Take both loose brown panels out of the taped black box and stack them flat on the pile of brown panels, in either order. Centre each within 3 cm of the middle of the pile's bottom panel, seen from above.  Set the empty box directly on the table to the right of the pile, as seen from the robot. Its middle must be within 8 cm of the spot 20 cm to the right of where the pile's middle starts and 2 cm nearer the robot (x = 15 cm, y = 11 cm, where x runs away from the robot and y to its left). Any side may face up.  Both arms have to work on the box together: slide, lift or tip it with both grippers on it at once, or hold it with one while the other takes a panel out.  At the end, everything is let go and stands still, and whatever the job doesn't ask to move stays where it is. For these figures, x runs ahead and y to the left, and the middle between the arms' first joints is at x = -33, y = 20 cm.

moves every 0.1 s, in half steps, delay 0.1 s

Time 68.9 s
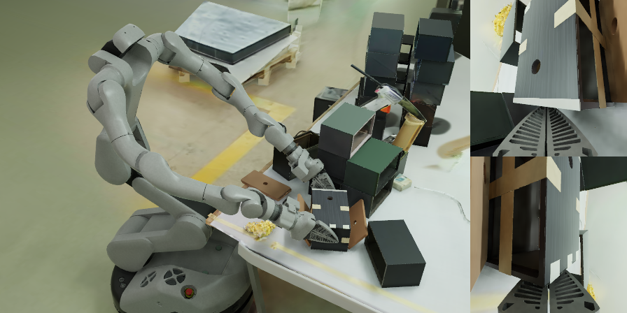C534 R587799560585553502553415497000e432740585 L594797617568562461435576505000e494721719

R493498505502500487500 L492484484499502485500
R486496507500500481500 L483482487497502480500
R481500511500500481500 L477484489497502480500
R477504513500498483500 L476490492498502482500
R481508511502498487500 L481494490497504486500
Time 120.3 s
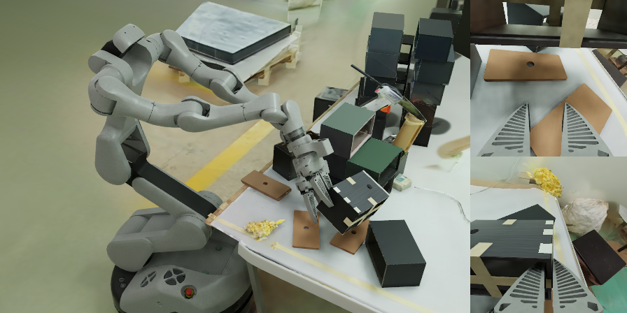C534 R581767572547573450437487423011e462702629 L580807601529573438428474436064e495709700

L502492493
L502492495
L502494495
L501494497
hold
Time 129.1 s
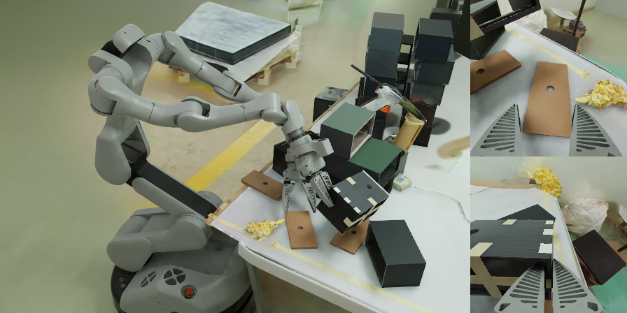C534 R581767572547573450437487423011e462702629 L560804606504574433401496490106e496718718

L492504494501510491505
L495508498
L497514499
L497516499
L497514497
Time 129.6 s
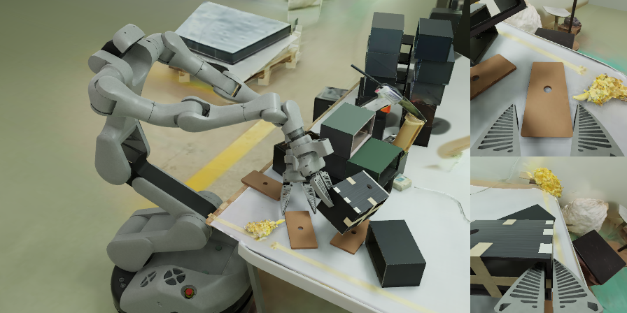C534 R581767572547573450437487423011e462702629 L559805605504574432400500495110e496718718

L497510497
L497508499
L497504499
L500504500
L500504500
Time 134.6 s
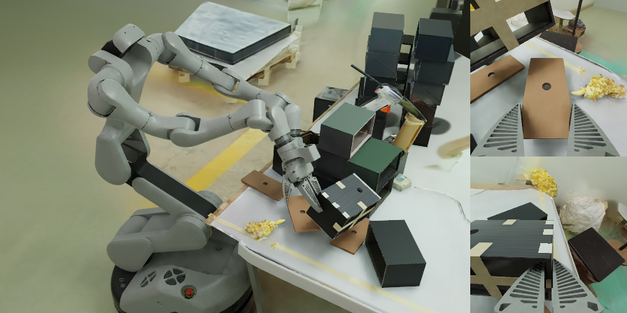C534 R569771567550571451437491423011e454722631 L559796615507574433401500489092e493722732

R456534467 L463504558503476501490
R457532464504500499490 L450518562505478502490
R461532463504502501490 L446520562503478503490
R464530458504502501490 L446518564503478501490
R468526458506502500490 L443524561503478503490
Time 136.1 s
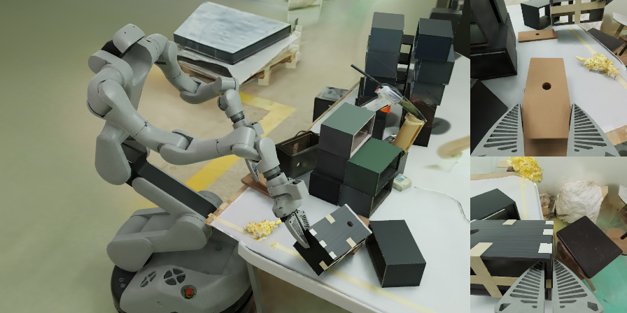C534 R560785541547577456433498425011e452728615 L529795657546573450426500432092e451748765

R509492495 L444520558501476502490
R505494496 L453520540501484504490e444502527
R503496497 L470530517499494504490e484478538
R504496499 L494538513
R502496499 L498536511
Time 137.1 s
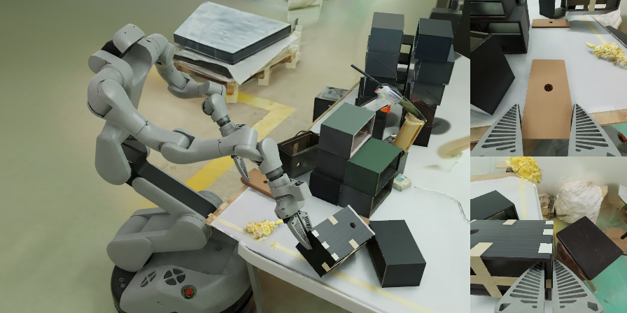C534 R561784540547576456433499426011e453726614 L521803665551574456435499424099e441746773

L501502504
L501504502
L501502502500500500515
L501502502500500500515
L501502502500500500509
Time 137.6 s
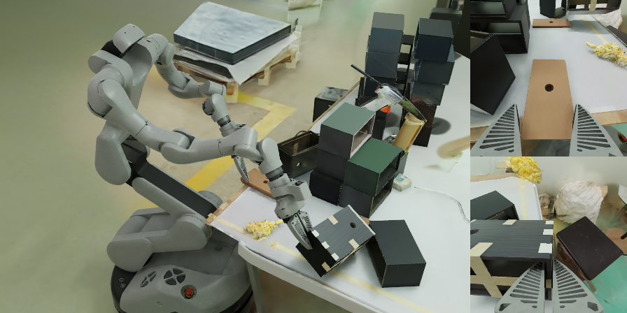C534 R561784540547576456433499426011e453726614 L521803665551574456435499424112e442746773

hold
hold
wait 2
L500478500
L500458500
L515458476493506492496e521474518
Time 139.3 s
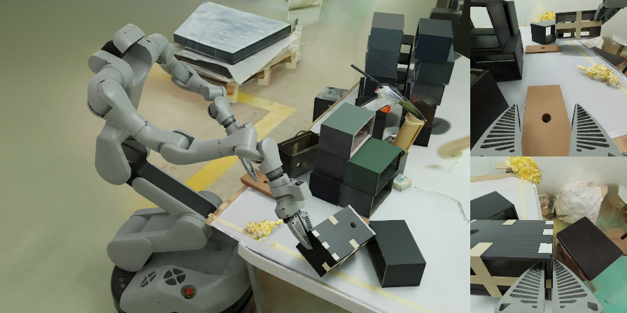C534 R561783539547576456433499426011e453727613 L530795656556559442428500430103e446738779

L507500489496502495500
L505502490497504497500
L504502492
L503500497
hold
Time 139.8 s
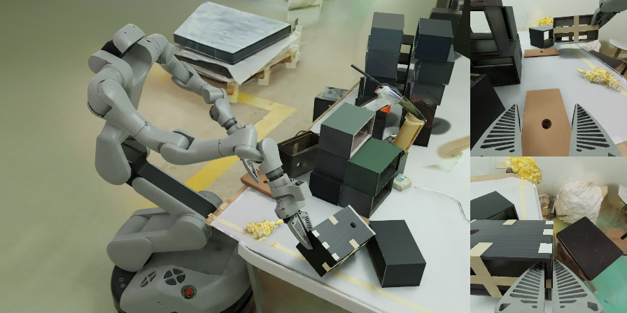C534 R561783540547576456433499426011e453727613 L531796654556556440427500432103e446737779

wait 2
R500510500
R500520500
R499526503
R497530503
R497526503
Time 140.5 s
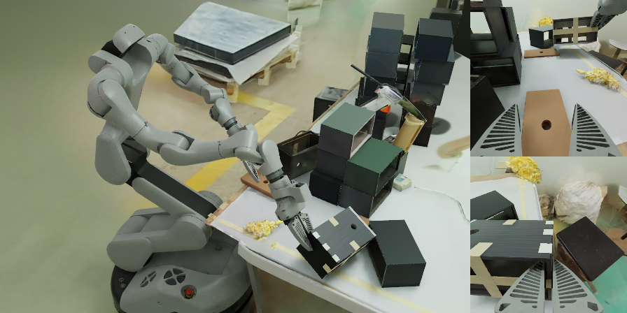C534 R562786539548576456433499426011e452727613 L531795654556556439427500432103e446737779

R496522501
R496518501
R496518501
R498514494501494502490
R499512490501490502490
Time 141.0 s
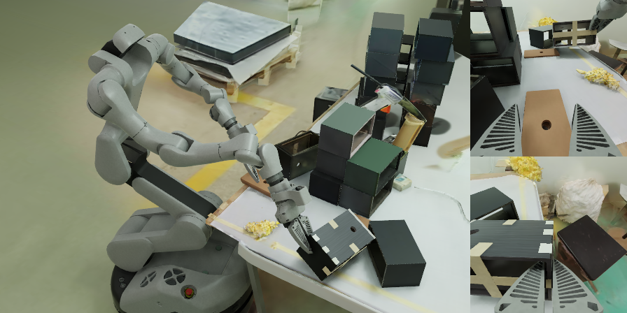C534 R562789539548576457434499425011e451729611 L531795654556556439427500432103e446737779

R496510484501486502490
R498508484501484502490
R497508480501482502490
R495508480501480502490e480510444
R493508487501488502490
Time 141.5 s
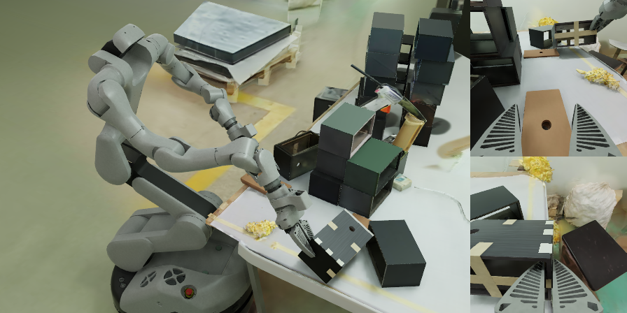C534 R564789536555576465446500416011e449730603 L531795654556556439427500432103e446737779

R489508483499490503490
R495508491501484502490
R495508493501480502490
R492506490501480502490
R493504492501482502490
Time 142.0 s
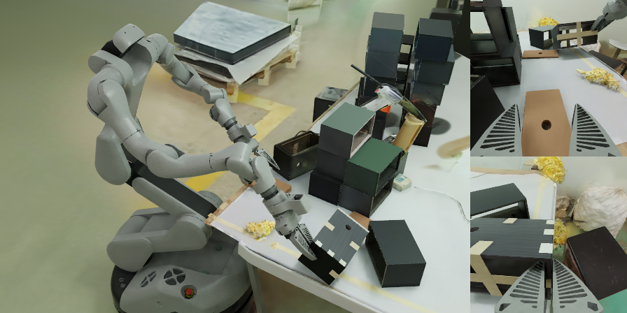C534 R563790534559576472458499409011e445732593 L531795654556556439427500432103e446737779

R494500494501484502490
R497498499501486502490e479494454
R498498501501486502490e479492454
R495496491500488500490
R495496493500488500490
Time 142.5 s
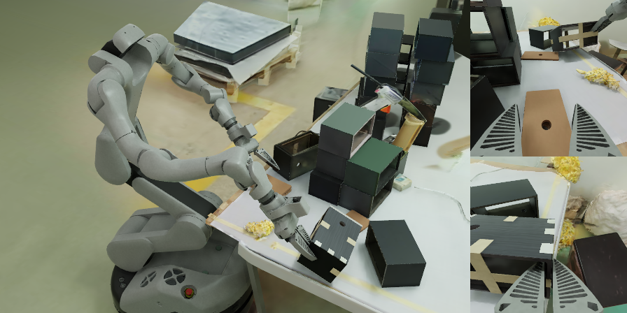C534 R562791534561577481471499404011e440731584 L531795654556556439427500432103e446737779

R498498501500490500490
R499496503500492500490
hold
hold
hold
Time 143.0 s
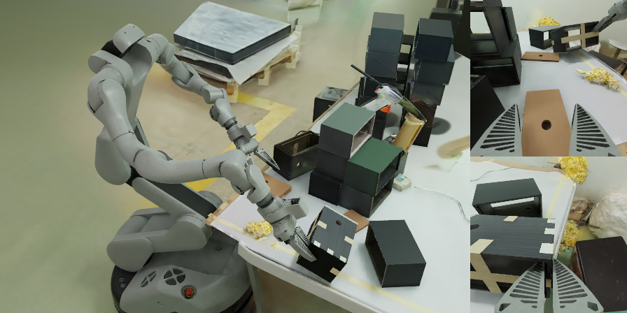C534 R562791535562577484476499403011e438731580 L531795654556556439427500432103e446737779

R501496502
hold
hold
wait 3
R501500502500498500490
R499500503500496500490
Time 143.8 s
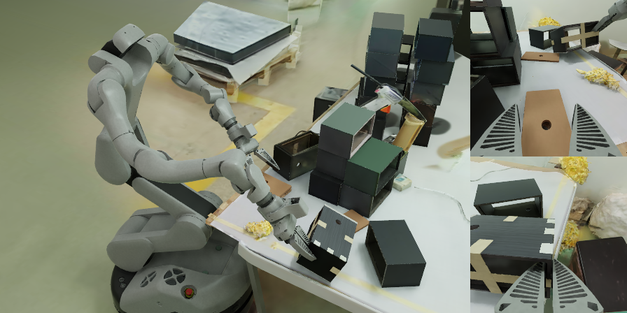C534 R562790535562577485477499403011e438730580 L531795654556556439427500432103e446737779

R501500502500494500490
R501498502500492500490
R501498504499492498490
R502498499499494498490
R505482496
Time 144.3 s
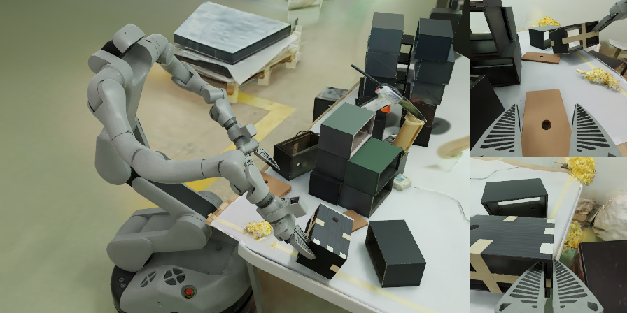C534 R562790537563577488483499401011e437730578 L531795654556556439427500432103e446737779

R504468492
R501464515499510498490e505500507
R496472542499520498490e506526536
R491494571499524498490
R487518589500524500490
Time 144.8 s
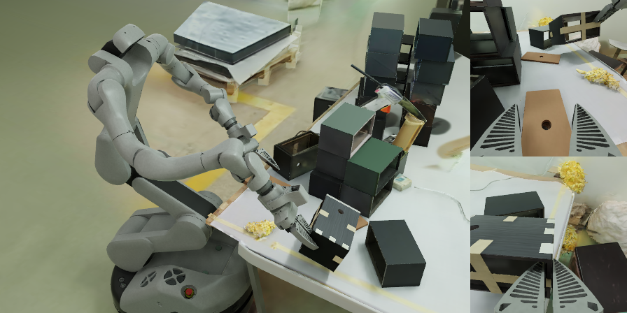C534 R563779539563574478470497405011e439731583 L531795654556556439427500432103e446737779

R492528579503514501490
R499526581504514501490
R501516574502524499490e515520588
R513518584503526501490e522506596
R523516575504524501490
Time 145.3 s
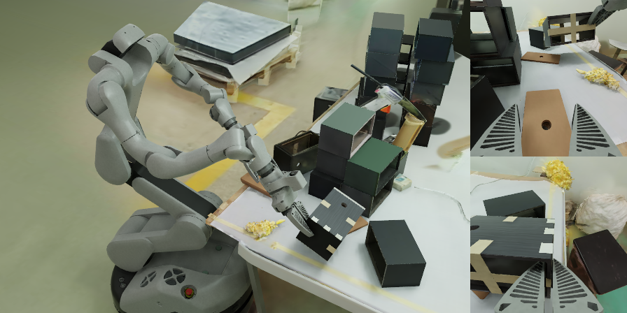C534 R563781556558574466452497412011e444737604 L531795654556556439427500432103e446737779

R518514549503514501490
R520502538502512499490
R516500528500514500490
R519500536502512499490e520472556
R515500529502510499490e519472553
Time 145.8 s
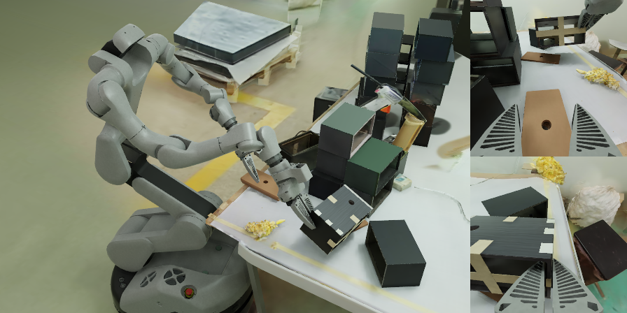C534 R566783563552574458441496420011e448733617 L531795654556556439427500432103e446737779

R514502533504504499490
R514502527504504499490
R509500514500506500490
R507500514500506500490
R507500513500506500490
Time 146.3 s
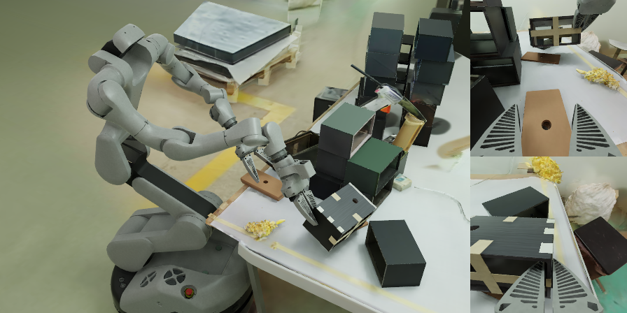C534 R569783568551575457437498422011e451729624 L531795654556556439427500432103e446737779

R507500513e509480524
R508500512500506500490e509478524
R510502522
R507500513
hold
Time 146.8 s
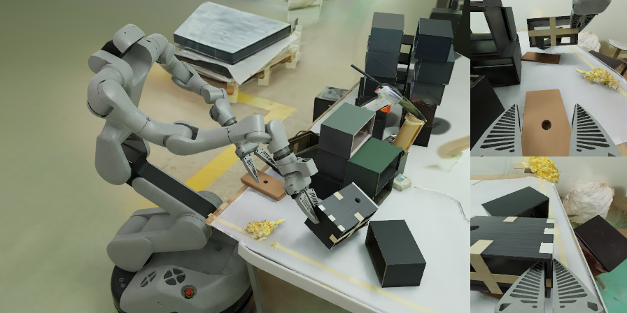C534 R571783570549575455435497424011e453726627 L531795654556556439427500432103e446737779

hold
hold
hold
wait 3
R500510519503506501490
R502520535503510503490
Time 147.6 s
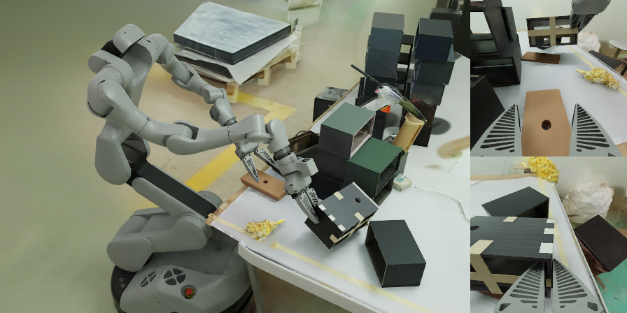C534 R571784571548575455433498425011e453725628 L531795654556556439427500432103e446737779

R503522527501506504490
R505518507
R502514495
R501512497
R500508494
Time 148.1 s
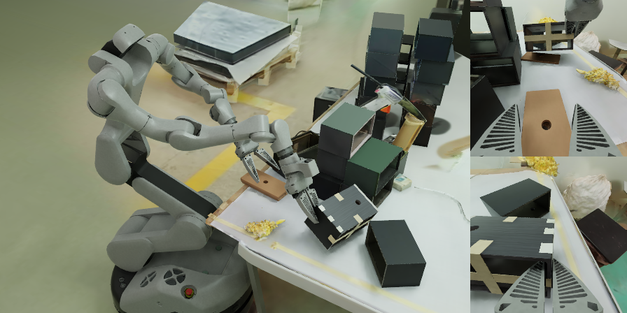C534 R571788575545576454431497427011e454723630 L531795654556556439427500432103e446737779

R498510494
R498510494501498502490e501498504
R496510495501496502490e501500502
R499510498501490504490
R503506490501486502490
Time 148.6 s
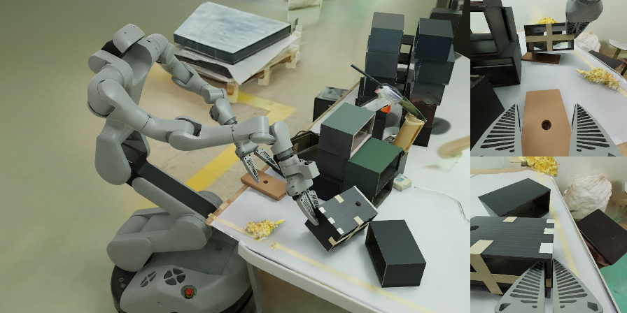C534 R572789575547577456433498425011e454723628 L531795654556556439427500432103e446737779

R501506478501482502490
R500504477501480504490
R499510473499476504490
R505504473499474504490
R506502470499472504490
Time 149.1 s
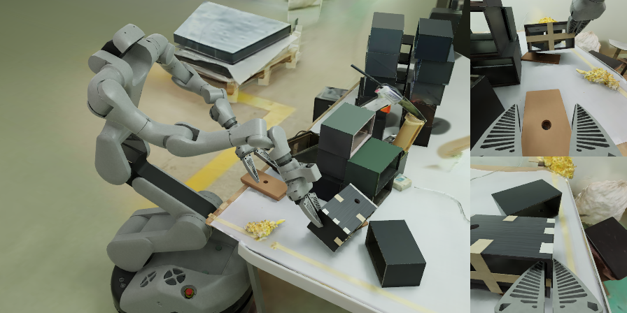C534 R574789570553577466449497414011e453725620 L531795654556556439427500432103e446737779

R506502470499472504490
R504504471499472504490
R501504472499472503490
R498504477499474503490
R496504478499474503490
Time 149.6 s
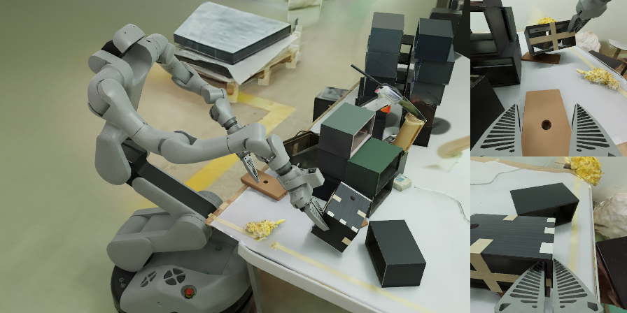C534 R577788567560578480473496404011e452726605 L531795654556556439427500432103e446737779

R496504484501476502490e484496431
R494504483501478502490
R493500481500480500490
R494500483500480500490
R493500492500480500490
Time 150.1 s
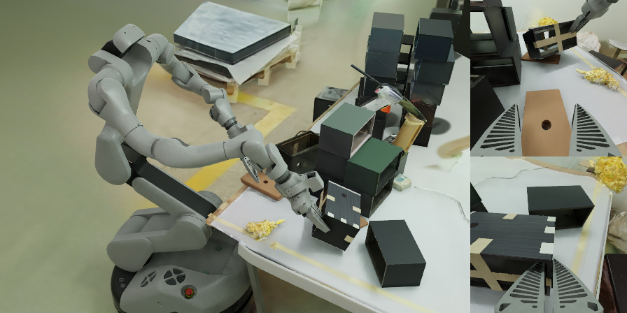C534 R577789567562578494495496400011e448726591 L531795654556556439427500432103e446737779

R492498490498482501490
R492496490498482501490
R494496494500482500490
R493496492500484500490
R492494490500486500490
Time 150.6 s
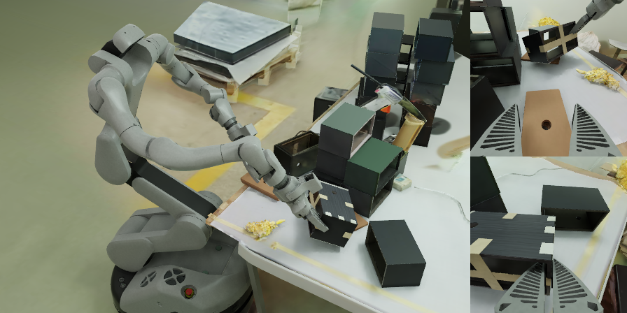C534 R575790568562579505512496401011e445724584 L531795654556556439427500432103e446737779

R493496492500488500490
R495496491497490499490
R495496493499494498490
R498496494
hold
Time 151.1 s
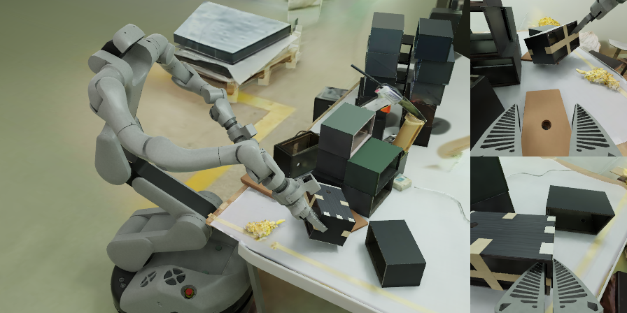C534 R574789567562578509520496402011e443723580 L531795654556556439427500432103e446737779

hold
hold
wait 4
R493478498499504503490
R488458496499508503490
R484458467497516503490
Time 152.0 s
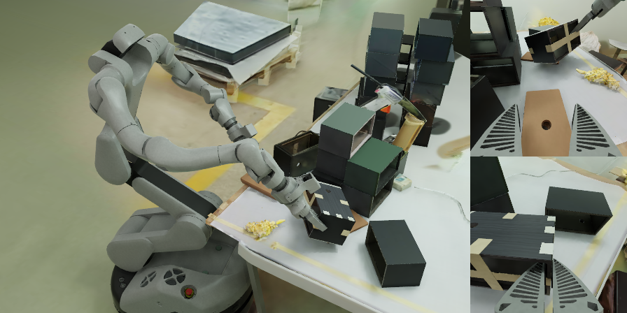C534 R572785566561579507517496402011e444723580 L531795654556556439427500432103e446737779

R484468442498520505490
R488486460499514504490
R492492460499514503490
R491498444499518504490
R492500454499514504490
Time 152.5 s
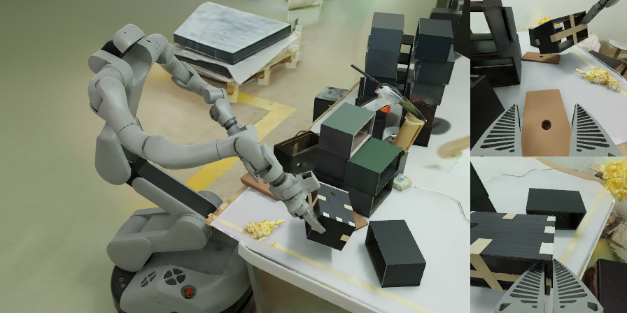C534 R569782553559581497502495400011e445720579 L531795654556556439427500432103e446737779

R493494451499514503490
R492494437497518503490
R493496450497514503490
R495498457499512504490e515470501
R495500444498518505490e521462505
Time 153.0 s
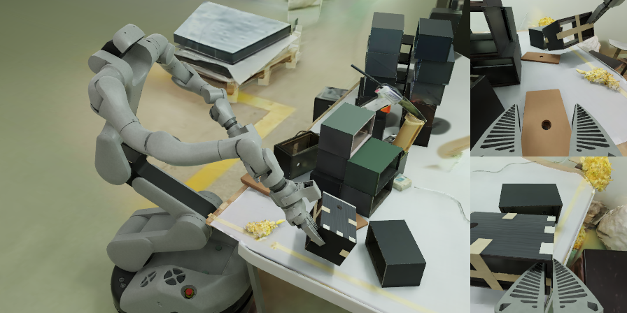C534 R567783542555583490491494401011e448716581 L531795654556556439427500432103e446737779

R500506451496514501490
R507520483
R503526501
R499522504
R498520505
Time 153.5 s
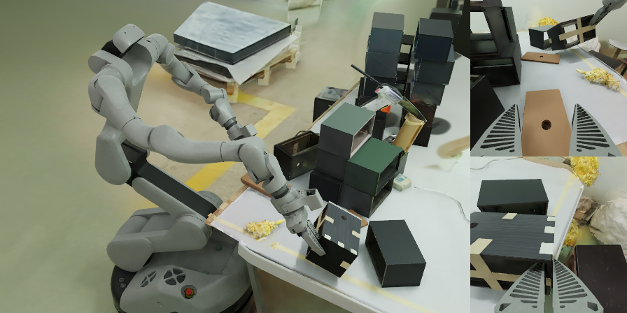C534 R568785534555582485485492401011e450713581 L531795654556556439427500432103e446737779

R496518508
R496514508
R496512508501496502490
R498508505501494502490
R498506501500492500490
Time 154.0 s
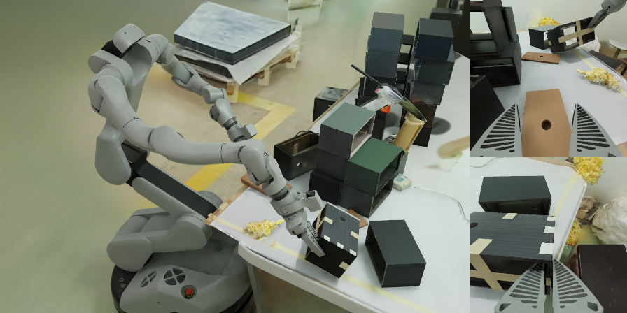C534 R568788537554583487488493401011e449714581 L531795654556556439427500432103e446737779

R498498494498492501490
R495496498498492501490
R490498501498494501490
R487500505498494501490
R478512510501492502490
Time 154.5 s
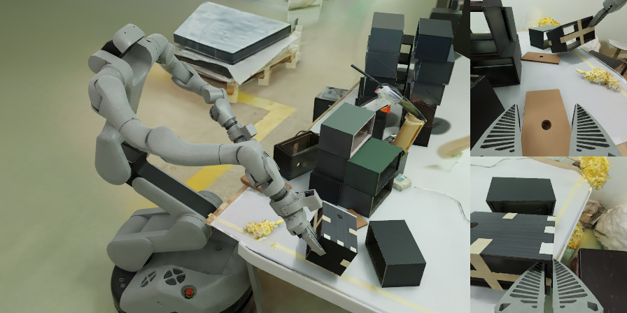C534 R567786536556582489494491401011e447715578 L531795654556556439427500432103e446737779

R479512514501490504490
R478512514499490504490
R479510518499490503490
R478510521501492502490
R475512524501490504490
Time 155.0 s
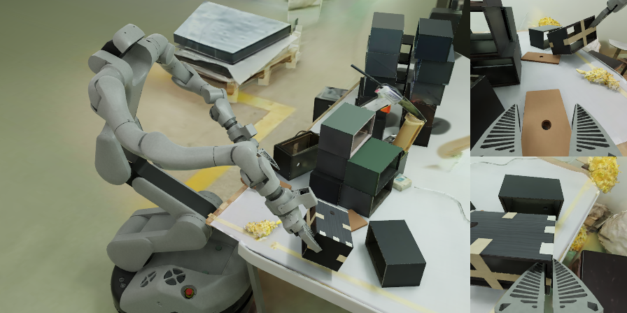C534 R564785540557582494503490401011e442718573 L531795654556556439427500432103e446737779

R478512527501490504490e475504477
R480510528499490503490
R485504524498492501490
R485506529499492503490
R484510527499492504490
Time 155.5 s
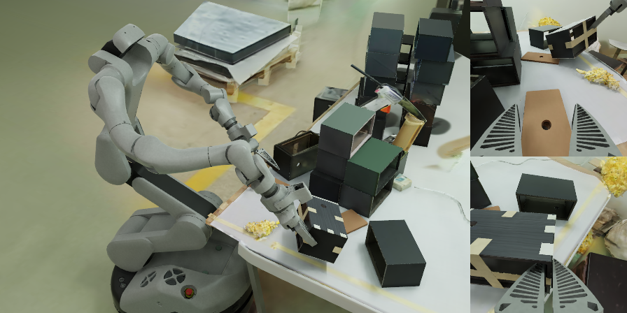C534 R561785547557582498512490401011e437719569 L531795654556556439427500432103e446737779

R489508527499492503490
R491508516
R490510514501496502490
R490510514501496502490
R491510516e492494490
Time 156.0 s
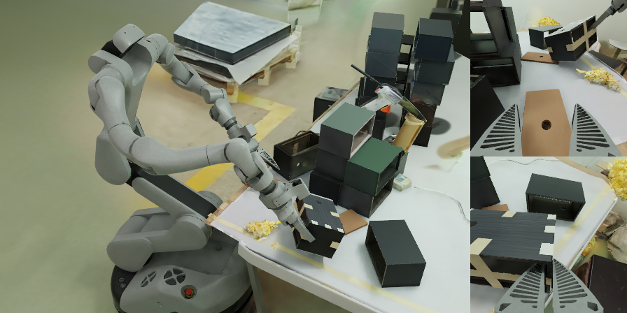C534 R560785551557582500517489402011e435720568 L531795654556556439427500432103e446737779

R492510518501496502490e494492489
R498498507498496501490
R500496506
R499498509500496500490
R498500511
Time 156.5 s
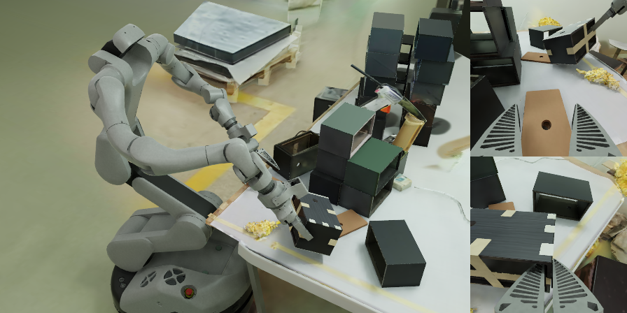C534 R559786554556582503520489403011e434719567 L531795654556556439427500432103e446737779

R499498504
hold
hold
hold
R499490492499508498490
R499480485498514494490
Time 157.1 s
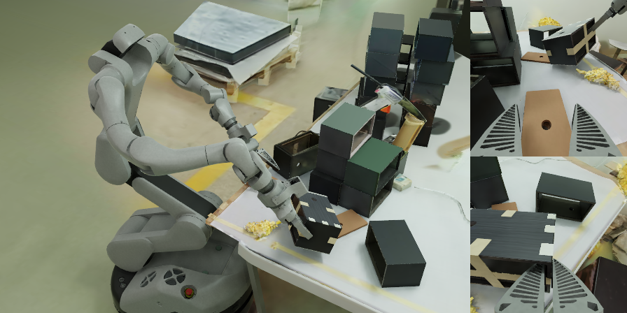C534 R560784554558582501518489402011e433721567 L531795654556556439427500432103e446737779

R493492481499522490490
R486512478500526487490
R482532473500530487490
R480544475500530487490
R484544480499530485490e462560524
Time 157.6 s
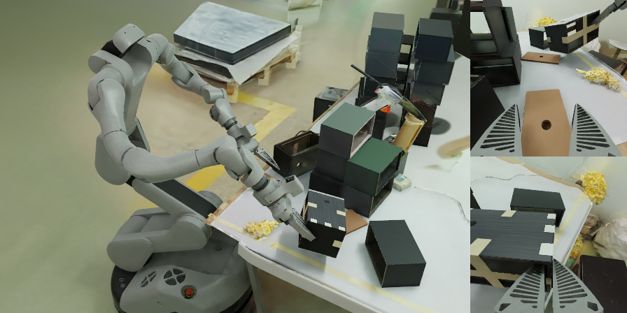C534 R560781544567572484492486401011e428730570 L531795654556556439427500432103e446737779

R489540483501530485490e463556528
R491532476500532483490
R494532479500532483490
R498538488500532483490
R500534483498532484490
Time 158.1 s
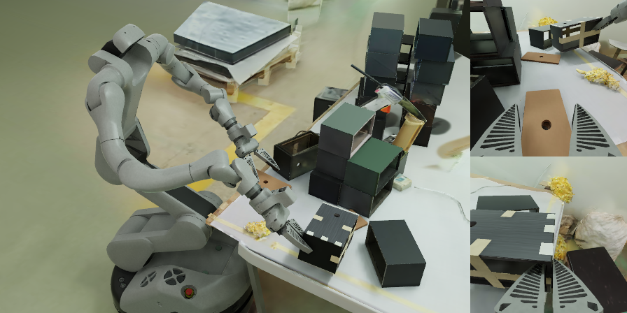C534 R560786537570561463462488408011e422743579 L531795654556556439427500432103e446737779

R500536483500532483490
R502538482500530483490
R501546491500518489490
R499554504501506497490
R496538506
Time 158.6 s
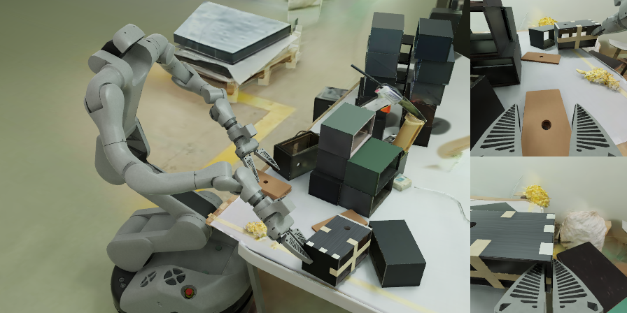C534 R561794532568553449443492418011e422749589 L531795654556556439427500432103e446737779

R498522505
R499518504e500508517
R496518508e499510520
R493522515
R492518518
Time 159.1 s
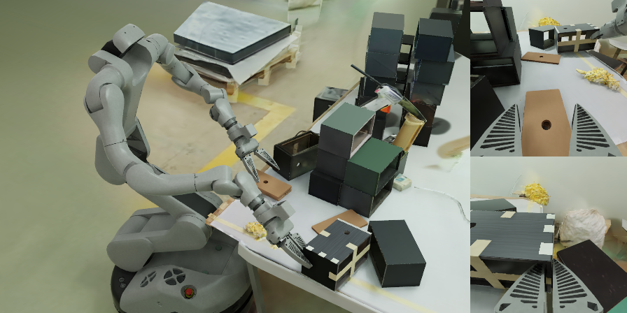C534 R561798532568553448443493418011e422751592 L531795654556556439427500432103e446737779

R491510516
R488508515500498500490
R485508512
R486508507501498502490
R485508505501496502490
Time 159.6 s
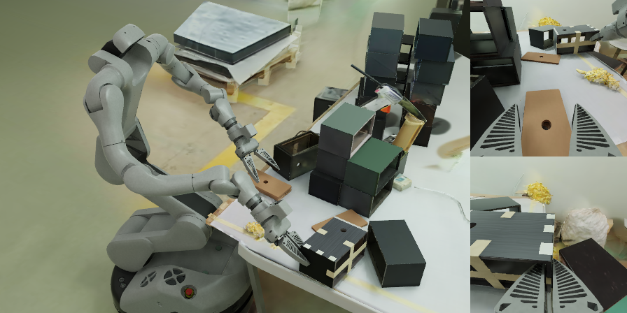C534 R559798535569552450444493417011e419752592 L531795654556556439427500432103e446737779

R486510507501494502490
R488510508
R488510508501496502490
R487508511501496502490
R491510510e489508506
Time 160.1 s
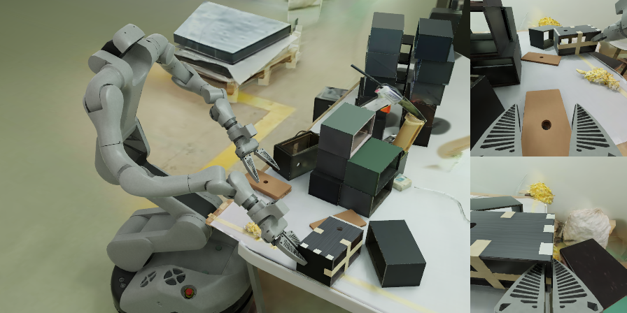C534 R557797536570552452447493415011e416753591 L531795654556556439427500432103e446737779

R494510506
R496510508
R498508505
R498506505
R498508505
R498506505
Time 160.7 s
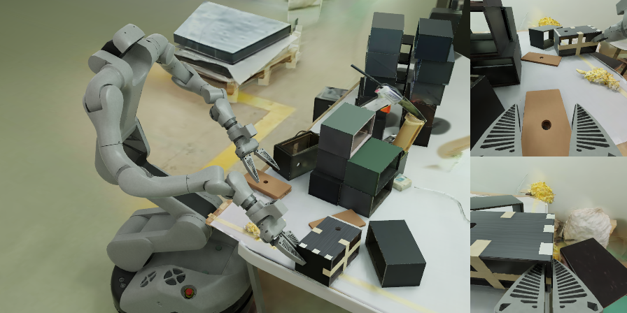C534 R557798537570553452447493415011e415754591 L531795654556556439427500432103e446737779

R497506503
R499504503
R499504503
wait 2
R494502508500496500490
R488504515500492500490
R486502514500490500490
